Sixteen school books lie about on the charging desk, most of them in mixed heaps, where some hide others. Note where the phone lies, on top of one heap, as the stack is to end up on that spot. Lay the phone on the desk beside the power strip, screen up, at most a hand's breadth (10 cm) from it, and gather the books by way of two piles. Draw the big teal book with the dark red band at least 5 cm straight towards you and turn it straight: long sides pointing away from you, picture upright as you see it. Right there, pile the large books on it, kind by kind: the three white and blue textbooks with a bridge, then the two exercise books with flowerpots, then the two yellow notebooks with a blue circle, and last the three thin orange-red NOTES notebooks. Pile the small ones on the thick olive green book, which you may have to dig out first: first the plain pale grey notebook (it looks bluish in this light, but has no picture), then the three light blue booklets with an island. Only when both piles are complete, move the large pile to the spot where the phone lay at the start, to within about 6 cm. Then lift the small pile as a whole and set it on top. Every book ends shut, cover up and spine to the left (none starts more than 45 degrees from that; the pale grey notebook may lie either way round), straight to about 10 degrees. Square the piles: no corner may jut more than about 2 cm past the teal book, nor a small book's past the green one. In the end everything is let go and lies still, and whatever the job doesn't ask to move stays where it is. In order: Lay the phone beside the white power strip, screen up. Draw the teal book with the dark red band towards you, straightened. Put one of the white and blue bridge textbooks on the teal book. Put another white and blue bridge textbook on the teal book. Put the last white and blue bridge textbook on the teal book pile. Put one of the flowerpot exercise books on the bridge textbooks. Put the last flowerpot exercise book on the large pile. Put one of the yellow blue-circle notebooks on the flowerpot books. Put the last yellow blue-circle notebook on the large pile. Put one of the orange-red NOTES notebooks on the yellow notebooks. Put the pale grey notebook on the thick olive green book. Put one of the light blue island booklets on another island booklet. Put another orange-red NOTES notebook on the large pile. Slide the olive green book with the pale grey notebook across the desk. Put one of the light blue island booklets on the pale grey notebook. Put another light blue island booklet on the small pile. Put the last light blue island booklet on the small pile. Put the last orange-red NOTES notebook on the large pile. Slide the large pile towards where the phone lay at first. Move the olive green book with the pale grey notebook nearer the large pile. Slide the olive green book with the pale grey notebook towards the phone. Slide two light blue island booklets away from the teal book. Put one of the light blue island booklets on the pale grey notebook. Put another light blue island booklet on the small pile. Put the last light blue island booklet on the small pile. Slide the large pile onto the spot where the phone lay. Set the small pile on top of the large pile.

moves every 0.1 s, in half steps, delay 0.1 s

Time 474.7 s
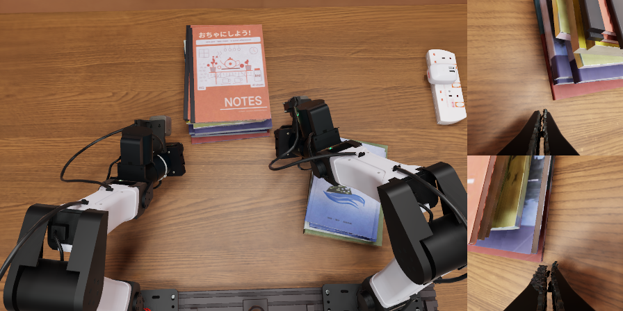C571 R525718340461577550592532522000 L468716333535570562592463490000

R488426531520496509500 L495434538524500500500
R491446520515496506500 L495456524516500502500
R496472509509498504500 L497482510507500500500
R498492503 L500490507
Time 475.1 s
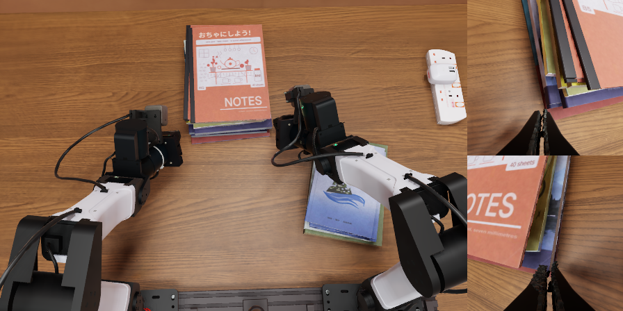C571 R523709343456570556590534527000 L467708337535564569592464486000

L499494504
L500494503
L500496503
hold
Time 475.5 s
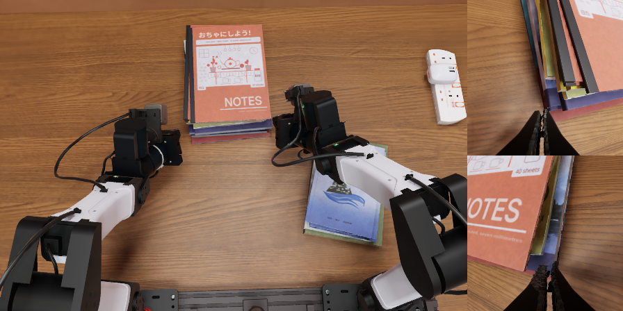C571 R523709344456570556590534528000 L467708338535563569592465486000

hold
R504502498
R502504497
R502502497
R502504497
R502504497
R501504496
R501504496
R501504498
hold
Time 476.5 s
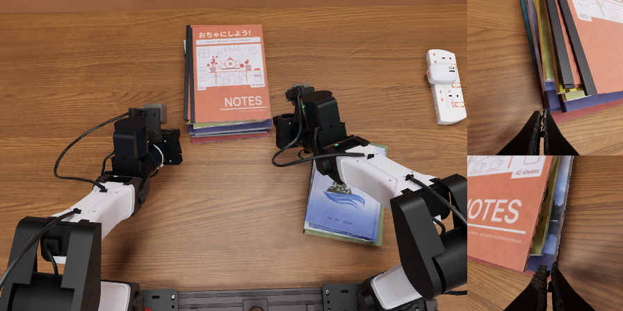C571 R523709344456570557590534527000 L467708338535563569592465486000

hold
R512488496498500499540 L498480489500500500540
R525474493498500499540 L496458478500500500540
R539456490494506501540 L501434467500506503540
R540448492490510503540 L509424460502512504540
R543446494480520503540 L528430456504526508540
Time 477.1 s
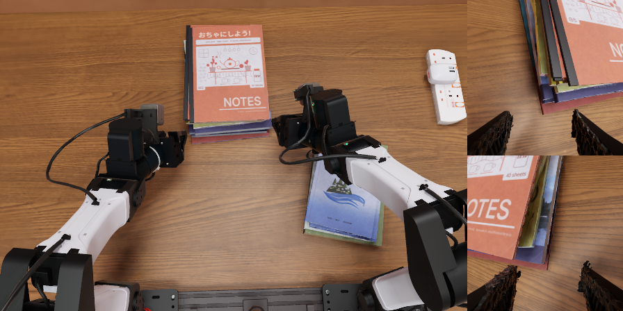C571 R530705340460574554591534522068 L466699333535565568593465486068

R541438504475532507522 L545436453504536512521
R544430511473542510506 L564452447502546514506
R548430515472548512500 L578460445504550515500
R557438513470552511500 L588472445506552516500
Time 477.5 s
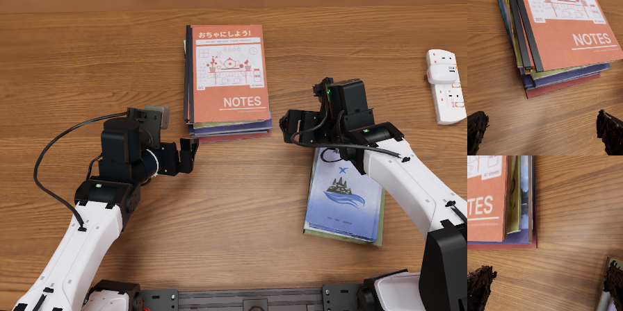C571 R539697337468584543593537496089 L475689324543567560590472467089

R561446511471554509500 L590480446506552516500
R565456509471554509500 L589490447505552518500
R566464507470556508500 L587494449505550518500
R567476506470556508500 L586498451505548518500
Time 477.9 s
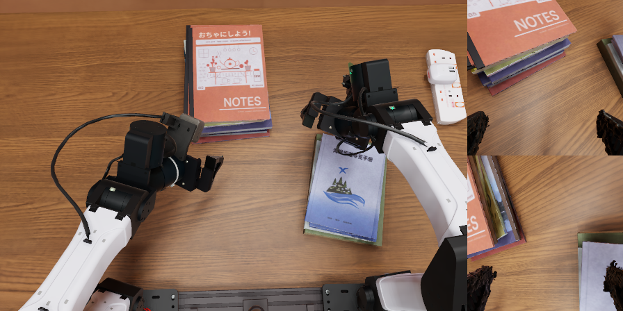C571 R548691335474590535587537468089 L487687316552569550581478446089

R568488504467554509500 L583504451505546518500
R569500500463554508500 L581512452503546520500
R567502498463554508500 L579516451503546520500
R566502500465554507500 L578516452505546521500
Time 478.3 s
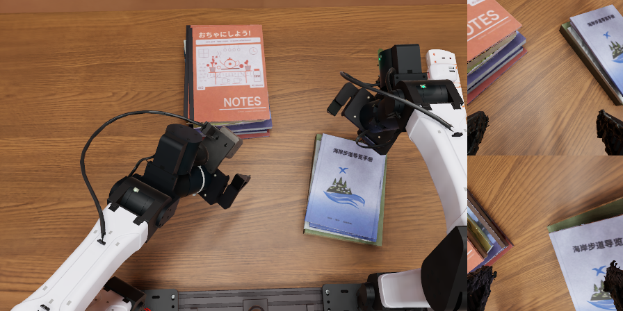C571 R561688332480596521571529436089 L503685308559572536564486424089

R567502498467554509500 L578514452505546521500
R567504496466554510500 L578514452506546519500
R565506495466554510500 L578514452509546519500
R562512495466554510500 L577518449509546519500
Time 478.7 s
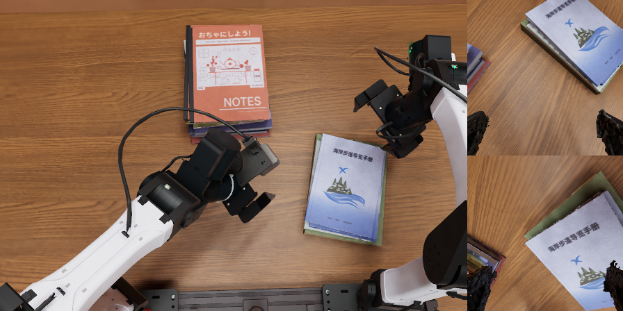C571 R573688329480598509549517414089 L517685301561575524544493410089

R561516497466554510500 L576522448509546519500
R561526497466550510500 L575534450507542517500
R558536497469546510500 L572544450507538517500
R550552499480530508500 L564566455505526513500
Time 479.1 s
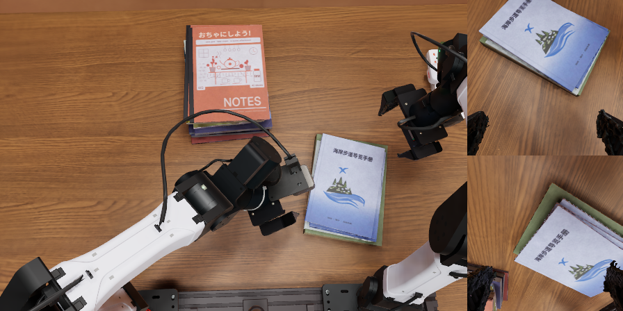C571 R583692327477597498525504403089 L529689293561578514524498403089

R543562498488516504500 L558580460503514510500
R530560496493508503500 L536584467500506510500
R519562491490502503500 L513592468495502514500
R509546491490500503500 L494576474492498514500
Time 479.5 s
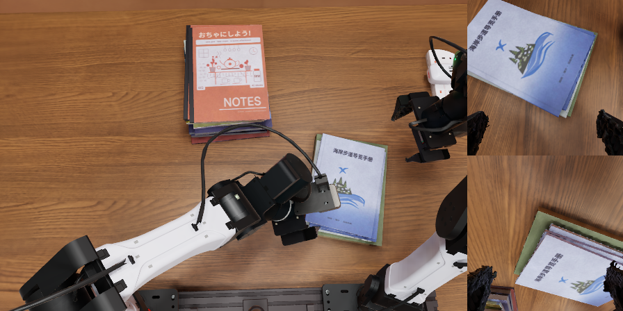C571 R588698327476597498520503402089 L538696291563577513518502402089

R502532494490500503500 L487556476494498513500
R501522496493500503500 L486542478495498511500
R501522496493500503500 L488540479493498510500
R501522496492500501500 L488538479493500510500
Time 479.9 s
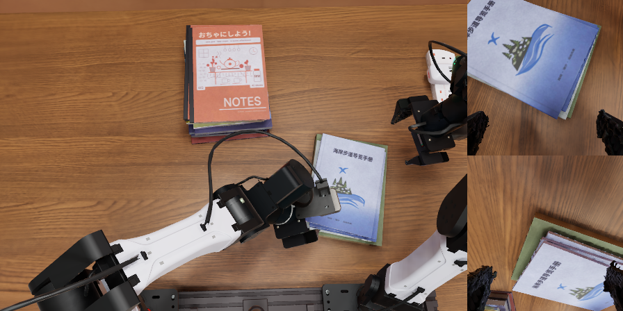C571 R588699327476597498520503402089 L538697291562577514519502402089

R501520496492500501500 L488538479493500510500
R500516497493500503500 L490532483494500508500
R501508498 L493522490495500507500
L495510497
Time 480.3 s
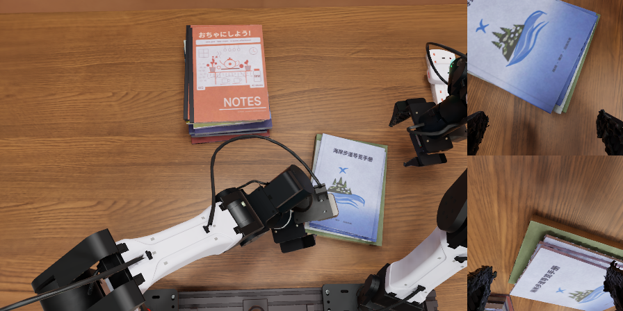C571 R588702327475597495520500402089 L537702288559580512519500402089

L498504499
hold
hold
hold
R502498504
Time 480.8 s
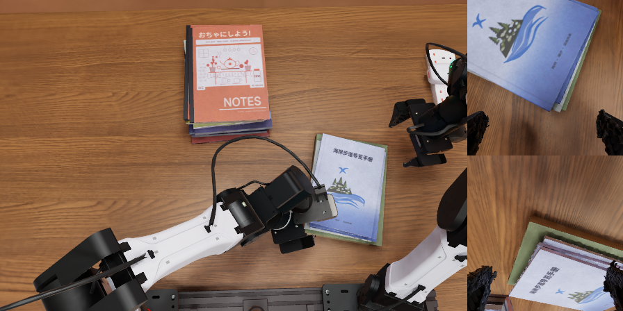C571 R588702326475597495520500402089 L536702288559580511519500402089

R502498504
R502498504
R500496503
hold
hold
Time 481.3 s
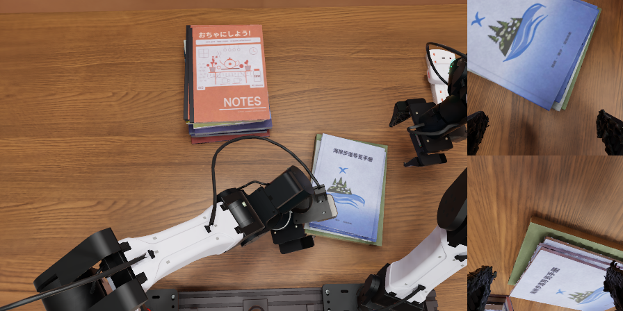C571 R589702327475597495520500402089 L536702288558580511519500402089

hold
R500514500498500506500 L503512500
R501530498498498513500 L502528497
R501550498495498521500 L505548493501498498500
R498560496495496528500 L498564489
R492564497495496531500 L496570488
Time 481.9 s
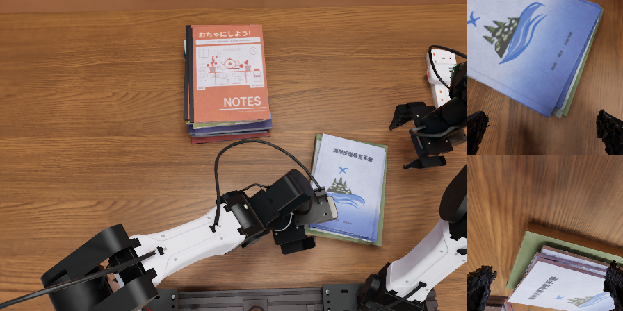C571 R590708326468594491520498402089 L538708287560579512519500402089

R490562497497496532500 L496568492499496504500
R487554498500496524500 L501560498
R484550498504498515500 L503556502
R482536495503498510500 L504544505
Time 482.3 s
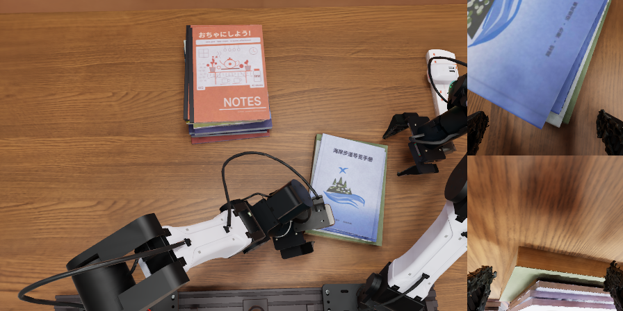C571 R590719327457590491522501402089 L539719287559580512520501402089

R477532484497500508500 L500536503
R478524482495500507500 L499520502
R482516485495500507500 L498510499
R483510486495500507500
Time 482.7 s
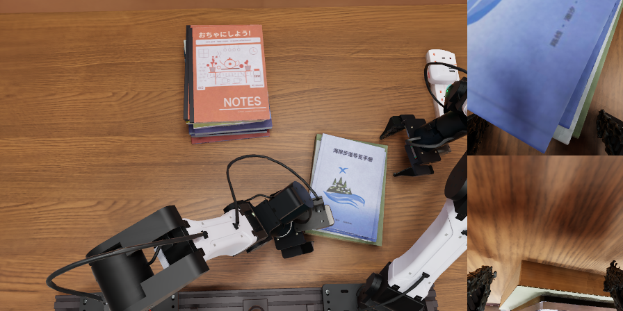C571 R590721326457590491522501402089 L539722287558581512520500402089

R485510487495500507500
R485510487495500507500
R485510487497500505500
R488508489 L497504500
R492504494 L497502500
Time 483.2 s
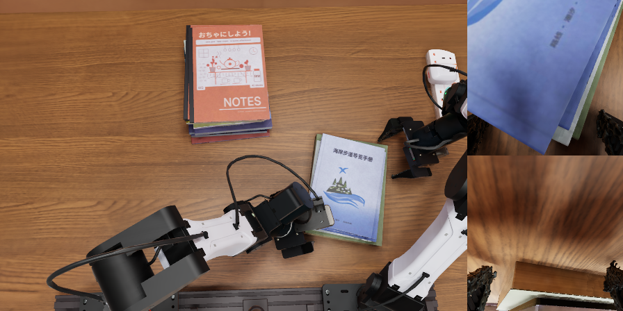C571 R588722325455589490521500402089 L540722287558580513520501402089

R496500499 L497502500
hold
hold
hold
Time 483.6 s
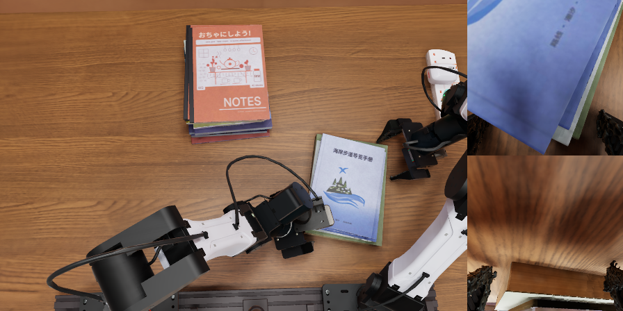C571 R588722324454588490521500402089 L540722287559580513520501402089

hold
R489500492 L512502511
R477500484 L528502522
R471496482499500502500 L532500525
R473496483497498500500 L527498521
R473498483494500505500 L522490518502500497500
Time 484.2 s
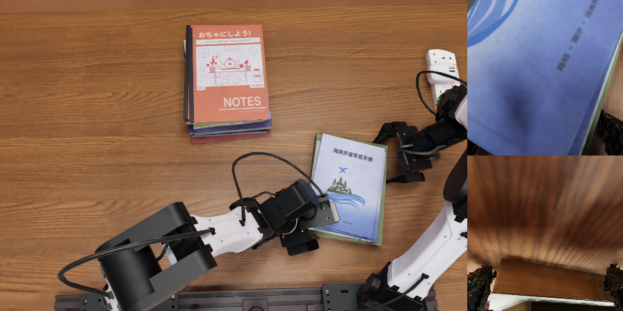C571 R585723323453588491521501402089 L543722289559580512520500402089

R465498480492502511500 L529480521506502492500
R453496477489502519500 L542462524510504485500
R439494472484506526500 L554446528514506480500
R429490469483508532500 L566424535518506474500
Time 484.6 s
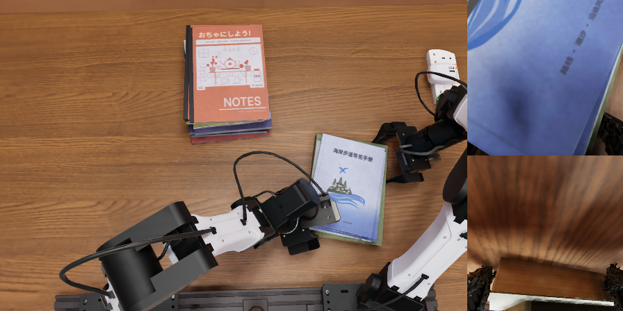C571 R584723323453588491520501402089 L543722289559580513521500402089

R417484468482510539500 L580400542521508466500
R418476474483510537500 L580390542523510465500
R417468478486510537500 L580378539523510465500
R417456483489512536500 L580362542525512461500
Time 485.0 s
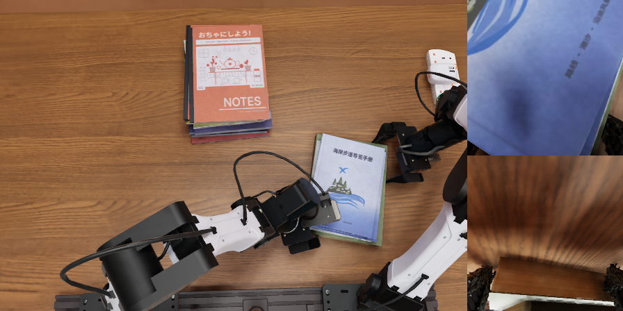C571 R584723323453588491520501402089 L543722290559580514522501402089

R416446487491514537500 L583344546527514458500
R413436492492516539500 L584328547528518454500
R412426497495518538500 L587312547530522450500
R408414501498520540500 L588296552532524447500
R408404509501522540500 L591280555535526444500
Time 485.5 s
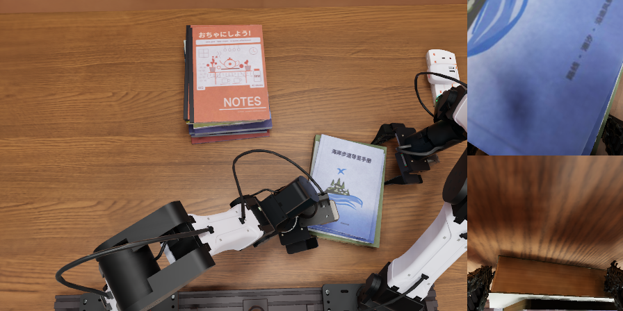C571 R583721321451587489518498402090 L541721290557582511520500402089

R408392513504524540500 L584266557536532442500
R409384514504528540500 L577256557534540441500
R410380517504530540500 L577246554535544439500
R411378518505530538500 L575244550537546438500
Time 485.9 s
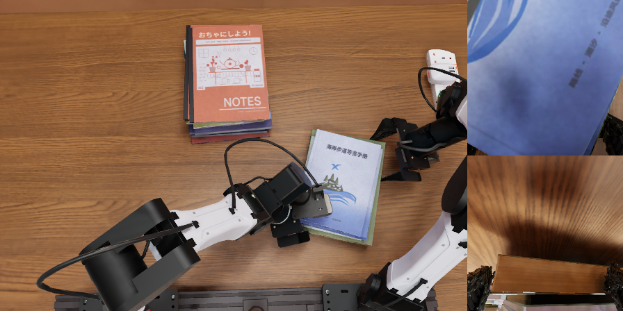C571 R579712322448585494511500401090 L536716293555583505514497401090

R411378518505526538500 L574248547536546435500
R410376520505524538500 L570250542536546435500
R404376525507522539500 L567252540535546434500
R399374529510520539500 L561254538535546434500
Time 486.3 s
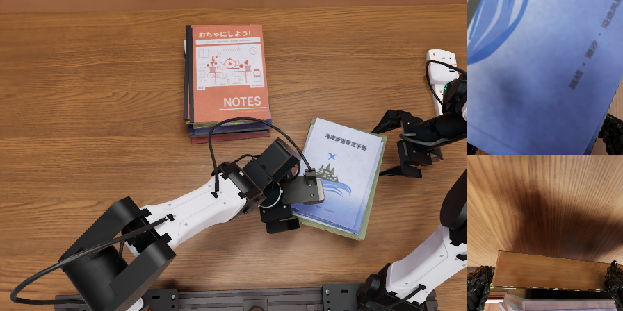C571 R576703323447585498503500400090 L531708297555583500506495400090

R390376535508516540500 L556262539535544434500
R380376538510514541500 L551268536535542434500
R371390541509510543500 L546280535535540434500
R366398540506508543500 L543288533535540434500
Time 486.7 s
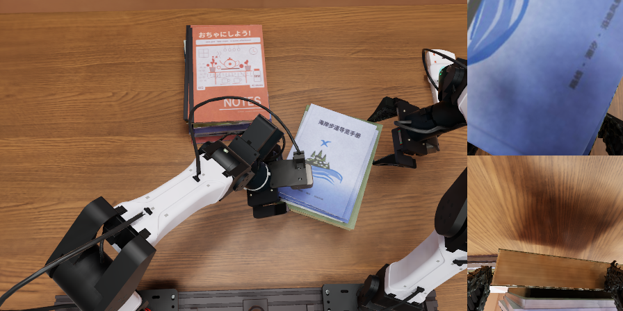C571 R569696329447585500500501400090 L523701304556583498503495400090

R361406541504506547500 L543302536532540434500
R358414542503504548500 L542314537532540434500
R354420541500504549500 L541324539530540433500
R350428539499502550500 L541332539530538433500
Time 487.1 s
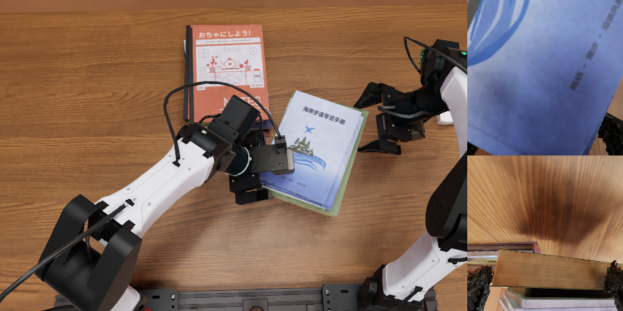C571 R561692334447585501500502400090 L515699309557582497503495400090

R349426538499500550500 L541334539530538433500
R348426535497500549500 L544336541530540433500
R346424531497498549500 L546338542530540433500
R344422530497498549500 L548344543531540431500
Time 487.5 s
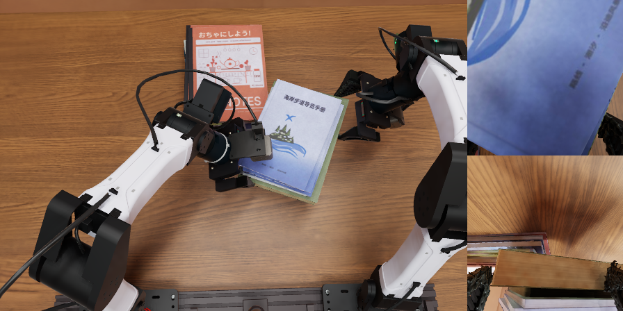C571 R550692342446584501500501400090 L504697317558582498504495400090

R342420526496496551500 L548344543531538431500
R339418523496494551500 L547344545531538431500
R336416521496494551500 L547346545532536430500
R332414519495492553500 L547346548535536429500
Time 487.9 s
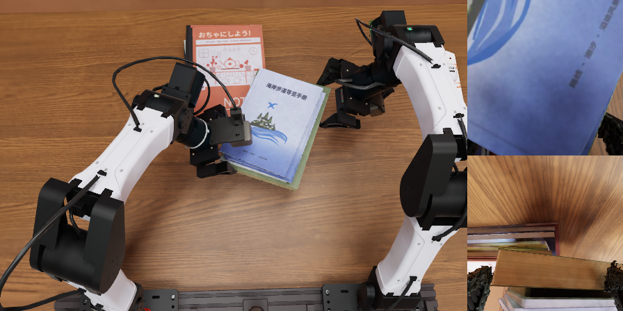C571 R541691348445584501500501400090 L495697324559581498504495400090

R332414513493490551500 L549348549534534431500
R329412509493490551500 L550348550534534431500
R331412503491490550500 L554350548535534429500
R332410499491488550500 L557350548535532429500
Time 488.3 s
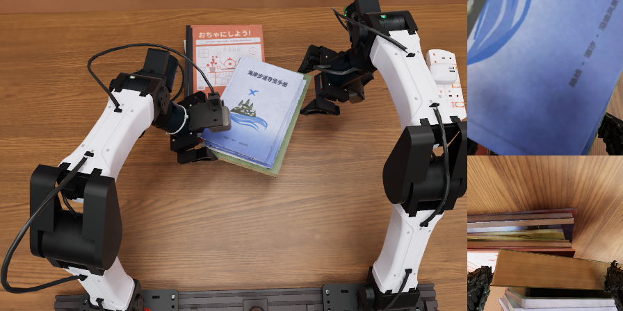C571 R532691355445583501501502400090 L486696330559581498504495400090

R335410494491488550500 L561352545535532429500
R337410488490486549500 L565352546537530431500
R341412483490486549500 L569356544538530429500
R340414480491484550500 L572358544537528431500
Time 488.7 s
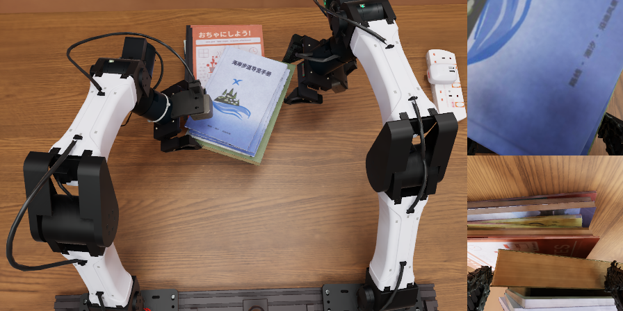C571 R524690360444583500500501400090 L479696336560580499504495400090

R341418476493484549500 L573362542538528432500
R342422474491484547500 L575364543538528432500
R348434469489484546500 L580378539537526433500
R355448466489482544500 L585390536535526437500
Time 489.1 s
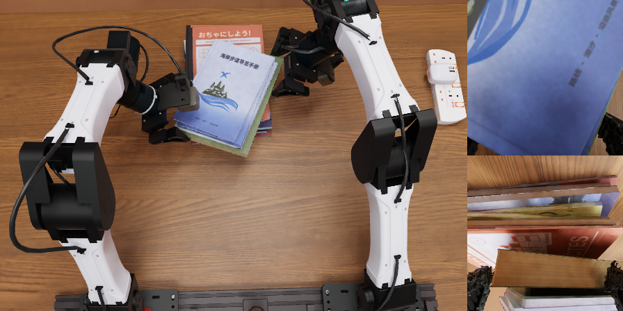C571 R518692365444583500500500400090 L472698340560580499504495400090

R370462459488484541500 L592404526531524439500
R381470457488484538500 L596410524529524442500
R386470449486484537500 L597416519526524445500
R386474446485484536500 L596428514522522447500
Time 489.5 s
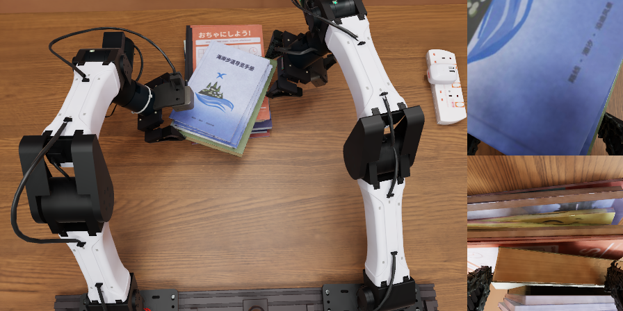C571 R517698365447584498500498400090 L471700341561579499503496400090

R386470446483484537500 L594432513523522450500
R385464448485484538500 L592438511519520452500
R412476462492488526500 L571454511517516463500
R437488475495492514500 L551468511515512476500
